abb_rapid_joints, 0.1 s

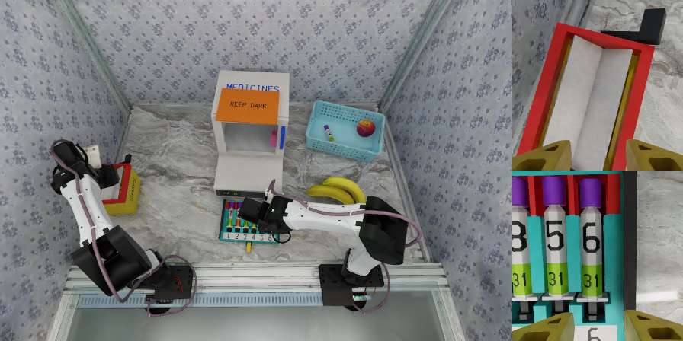R joints 68 91 59 -52 17 70, 156 -55 83, 31 -2 -95, -6 -100 1, 27. L joints 35 72 63 -49 10 15, 270 474 196, 50 18 -85, 34 -94 0, 29. Camera -161 -1 978, 50 0 -86, -1 -100 0
T_ROB_R: MoveAbsJ [67.7,91.3,59.3,-52.0,17.0,70.0], vmax, fine, tool0;
T_ROB_R: g_MoveTo 26.7;
T_ROB_L: MoveAbsJ [35.3,72.5,63.1,-49.0,9.6,14.7], vmax, fine, tool0;
T_ROB_L: g_MoveTo 28.5;

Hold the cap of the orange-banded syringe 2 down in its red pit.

T_ROB_R: MoveAbsJ [68.4,91.1,60.5,-52.9,17.9,71.1], vmax, fine, tool0;
T_ROB_R: g_MoveTo 27.5;
T_ROB_L: g_MoveTo 27.5;
